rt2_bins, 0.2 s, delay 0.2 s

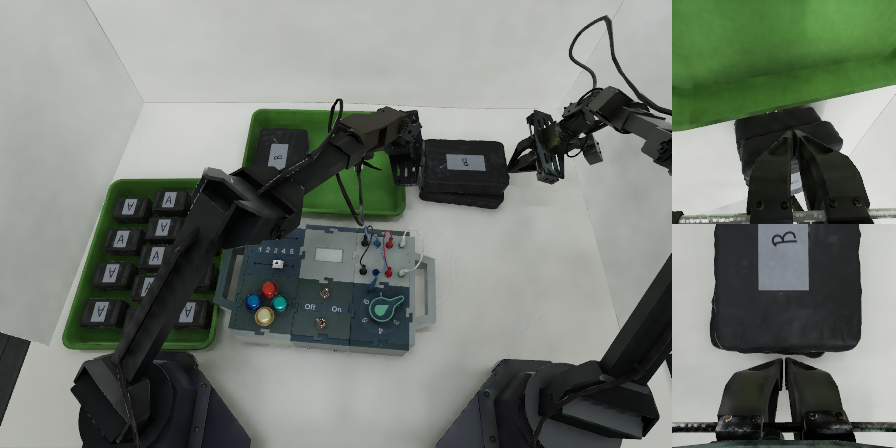R 471 -356 57, 4 36 -93, 100 -6 2, 0. L 480 -153 64, 23 -37 -90, 96 -5 27, 0. Camera -3 0 746, 44 3 -90, 1 -100 -2

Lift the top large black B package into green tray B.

0 127 128 128 128 128 128 255 128 128 129 128 128 128 255
